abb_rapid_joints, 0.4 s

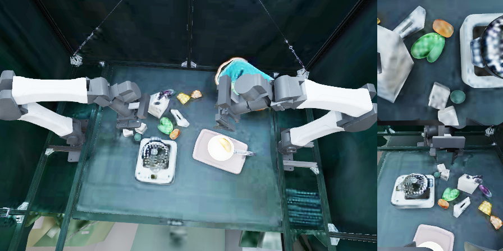R joints 0 73 79 -48 1 0, 20 -126 260, 5 75 -66, 100 -6 1, 74. L joints 11 76 56 -49 7 17, 61 214 100, -3 -37 -93, -100 5 1, 69. Camera -307 -27 945, 39 0 -92, 4 -100 2
T_ROB_R: MoveAbsJ [0.2,73.0,79.3,-47.6,0.7,0.0], vmax, fine, tool0;
T_ROB_R: g_MoveTo 74.0;
T_ROB_L: MoveAbsJ [10.9,75.8,55.7,-49.2,7.4,17.2], vmax, fine, tool0;
T_ROB_L: g_MoveTo 69.2;

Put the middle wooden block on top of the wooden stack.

T_ROB_L: MoveAbsJ [9.1,65.2,43.8,-49.3,0.0,-0.9], vmax, fine, tool0;
T_ROB_L: g_MoveTo 72.1;
